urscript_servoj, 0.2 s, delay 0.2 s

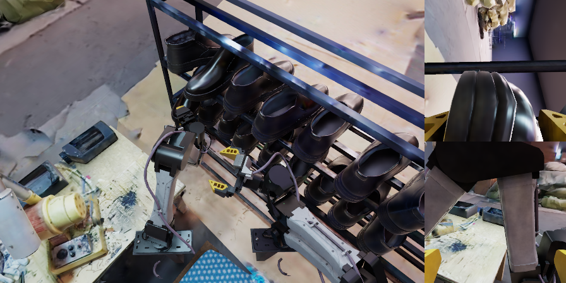R joints 31 36 13 29 -38 -3, 170 13 253, 36 93 7, 93 -36 10, 94. L joints -19 128 53 74 -48 -91, 501 166 104, 88 48 -1, 1 0 100, 63. Camera -159 30 934, 53 0 -85, -2 -100 -1
servoj([0.5447, 0.6347, 0.2191, 0.5008, -0.6564, -0.0468]) # right
rq_move(1) # right
servoj([-0.3367, 2.2364, 0.9164, 1.2953, -0.8390, -1.5893]) # left
rq_move(85) # left

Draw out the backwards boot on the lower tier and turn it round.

servoj([0.5445, 0.6163, 0.1992, 0.4858, -0.6444, -0.0450]) # right
rq_move(0) # right
servoj([-0.3299, 2.2088, 0.9314, 1.2659, -0.8148, -1.5903]) # left
rq_move(198) # left
